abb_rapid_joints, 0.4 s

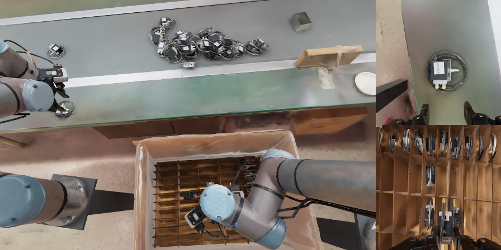R joints 159 -58 122 -153 -90 -33, 54 11 -47, 0 -1 -100, -97 -22 0, 24. L joints 87 -93 141 -139 -90 85, 346 618 81, 1 -1 -100, 100 5 1, 52. Camera 50 52 737, 35 10 -93, 12 -99 -6
T_ROB_R: MoveAbsJ [158.9,-57.6,121.6,-153.2,-90.2,-33.1], vmax, fine, tool0;
T_ROB_R: g_MoveTo 24.0;
T_ROB_L: MoveAbsJ [87.4,-92.5,141.3,-139.2,-89.6,85.4], vmax, fine, tool0;
T_ROB_L: g_MoveTo 52.0;

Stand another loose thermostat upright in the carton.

T_ROB_R: MoveAbsJ [158.6,-54.8,121.4,-155.9,-90.2,-33.4], vmax, fine, tool0;
T_ROB_R: g_MoveTo 0.1;
T_ROB_L: MoveAbsJ [90.0,-90.8,141.2,-140.5,-89.3,87.6], vmax, fine, tool0;
T_ROB_L: g_MoveTo 51.6;
